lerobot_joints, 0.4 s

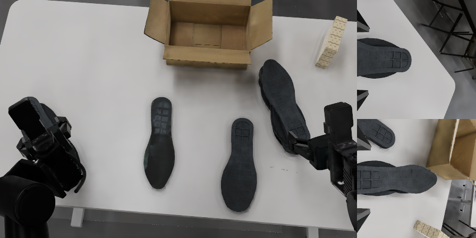R joints -13 -32 10 -110 -30 64 9, 524 -238 127, 64 29 -71, 41 -91 0, 80. L joints 1 3 14 -122 51 59 66, 431 368 128, 51 49 -71, 69 -72 0, 80. Camera 142 6 1094, 36 5 -93, 15 -99 0
{"right_j1.pos": -13.2, "right_j2.pos": -32.1, "right_j3.pos": 10.1, "right_j4.pos": -110.1, "right_j5.pos": -29.7, "right_j6.pos": 64.1, "right_j7.pos": 8.5, "right_grip.pos": 75, "left_j1.pos": 1.4, "left_j2.pos": 3.4, "left_j3.pos": 14.5, "left_j4.pos": -122.2, "left_j5.pos": 50.7, "left_j6.pos": 59.2, "left_j7.pos": 66.4, "left_grip.pos": 75}

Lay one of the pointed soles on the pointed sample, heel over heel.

{"right_j1.pos": -13.8, "right_j2.pos": -30.9, "right_j3.pos": 13.9, "right_j4.pos": -102.5, "right_j5.pos": -26.3, "right_j6.pos": 54.1, "right_j7.pos": 10.4, "right_grip.pos": 74, "left_j1.pos": 1.4, "left_j2.pos": 3.4, "left_j3.pos": 14.5, "left_j4.pos": -122.2, "left_j5.pos": 50.7, "left_j6.pos": 59.3, "left_j7.pos": 66.4, "left_grip.pos": 75}
